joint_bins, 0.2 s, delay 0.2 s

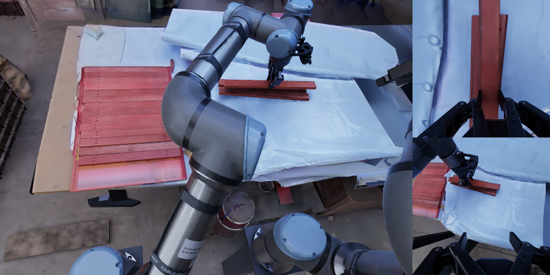R joints -129 -78 -90 -96 112 -45, 309 -540 439, 31 23 -92, 15 -97 -19, 88. L joints -128 -139 -40 -89 88 61, 563 -369 201, 0 -6 -100, -99 16 -1, 35. Camera -74 85 870, 52 -19 -83, -18 -98 11

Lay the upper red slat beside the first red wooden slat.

128 128 128 128 128 128 255 133 135 117 133 129 132 0
